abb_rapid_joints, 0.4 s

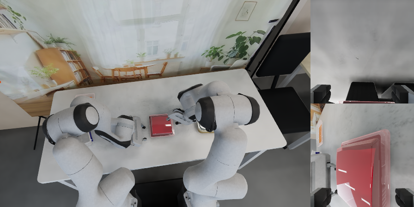R joints -15 20 13 -140 69 134 -16, 438 -131 87, 2 73 -69, -2 -69 -73, 78. L joints 35 36 -44 -142 -72 155 23, 398 65 34, 0 -74 -67, 100 1 -1, 74. Camera -131 20 1182, 55 -4 -83, -10 -99 -2
T_ROB_R: MoveAbsJ [-14.6,20.2,13.5,-140.3,69.2,134.4,-16.1], vmax, fine, tool0;
T_ROB_R: g_MoveTo 78.0;
T_ROB_L: MoveAbsJ [35.5,36.0,-43.6,-142.4,-71.6,154.8,22.5], vmax, fine, tool0;
T_ROB_L: g_MoveTo 74.0;

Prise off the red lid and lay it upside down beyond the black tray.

T_ROB_R: MoveAbsJ [-13.6,23.2,14.3,-138.9,69.9,137.4,-16.8], vmax, fine, tool0;
T_ROB_R: g_MoveTo 77.8;
T_ROB_L: MoveAbsJ [35.4,40.9,-43.3,-139.9,-72.8,154.7,26.2], vmax, fine, tool0;
T_ROB_L: g_MoveTo 74.5;
